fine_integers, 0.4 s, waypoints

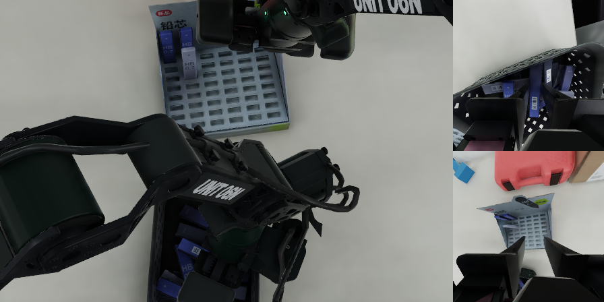R 432 -71 170, 38 19 -91, 2 -98 -20, 32. L 178 -19 42, -8 12 -99, -91 40 12, 18. Camera -13 -13 838, 40 -2 -92, -2 -100 1
43205,-7054,16982,-28841,342,-5677,3246,17775,-1858,4155,16991,-26259,-2234,1760

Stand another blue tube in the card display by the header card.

37308,-17740,19704,-26006,3943,-3324,3326,17778,-1859,4155,16992,-26260,-2219,0
